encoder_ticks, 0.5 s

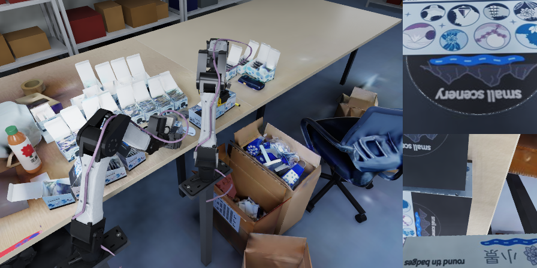R joints -49 110 98 -88 -6 29, 225 -462 136, -3 20 -98, -98 -20 -1, 73. L joints -64 121 64 23 -6 -4, 255 -243 32, 46 -69 -56, -84 -55 0, 73. Camera -511 230 836, 57 -49 -66, -65 -76 -1
1487,3301,3164,1050,1977,2376,73,1323,3429,2776,2309,1985,2005,73

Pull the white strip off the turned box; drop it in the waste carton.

1163,3247,3070,1104,2023,2183,67,1325,3428,2776,2299,1994,2006,66
